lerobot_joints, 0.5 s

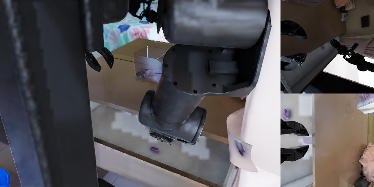R joints 53 -31 24 -101 -19 -12 -24, 111 -227 85, 70 5 -71, 8 -100 2, 28. L joints 9 63 -35 -99 12 -25 -58, 169 160 222, -25 -81 -52, -96 29 0, 45. Camera -518 -497 604, 72 51 -47, 58 -82 0
{"right_j1.pos": 52.5, "right_j2.pos": -31.2, "right_j3.pos": 23.7, "right_j4.pos": -100.7, "right_j5.pos": -19.3, "right_j6.pos": -12.4, "right_j7.pos": -24.5, "right_grip.pos": 26, "left_j1.pos": 8.8, "left_j2.pos": 63.4, "left_j3.pos": -34.9, "left_j4.pos": -99.0, "left_j5.pos": 12.2, "left_j6.pos": -25.2, "left_j7.pos": -58.1, "left_grip.pos": 43}

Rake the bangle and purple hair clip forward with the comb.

{"right_j1.pos": 50.1, "right_j2.pos": -30.7, "right_j3.pos": 23.7, "right_j4.pos": -100.9, "right_j5.pos": -20.9, "right_j6.pos": -8.9, "right_j7.pos": -24.0, "right_grip.pos": 0, "left_j1.pos": 8.8, "left_j2.pos": 63.4, "left_j3.pos": -34.9, "left_j4.pos": -99.0, "left_j5.pos": 12.2, "left_j6.pos": -25.2, "left_j7.pos": -58.1, "left_grip.pos": 44}
